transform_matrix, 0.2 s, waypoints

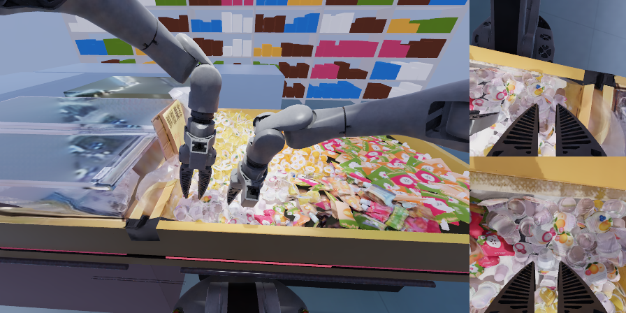R 363 17 99, 26 20 -94, -1 98 21, 44. L 311 153 191, -10 18 -98, -12 97 20, 32. Base. Camera -119 26 610, 84 0 -55, 0 -100 0
right matrix: -0.964 -0.014 0.264 0.363 0.042 0.978 0.205 0.017 -0.261 0.209 -0.942 0.099; gripper: 0.044
left matrix: -0.987 -0.125 -0.098 0.311 -0.141 0.973 0.184 0.153 0.072 0.196 -0.978 0.191; gripper: 0.032
base: 0.000 0.000 0.000

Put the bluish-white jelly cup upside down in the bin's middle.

right matrix: -0.964 -0.014 0.265 0.363 0.042 0.978 0.203 0.016 -0.262 0.207 -0.943 0.097; gripper: 0.045
left matrix: -0.988 -0.125 -0.096 0.311 -0.141 0.973 0.183 0.153 0.070 0.195 -0.978 0.191; gripper: 0.033
